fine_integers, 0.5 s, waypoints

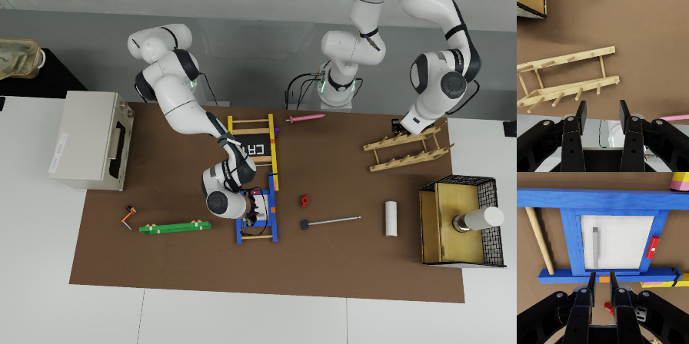R 653 20 94, -8 31 -95, -99 -12 5, 19. L 385 536 294, 0 0 -100, 6 -100 0, 43. Camera 875 42 1449, -27 -1 -96, -4 100 0
65284,2017,9431,-21813,19582,4068,1939,38545,53630,29391,31401,883,-21,4270

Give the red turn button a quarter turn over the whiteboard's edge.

58707,932,8481,-23058,21131,448,1951,38532,53625,29381,31407,860,-21,4249
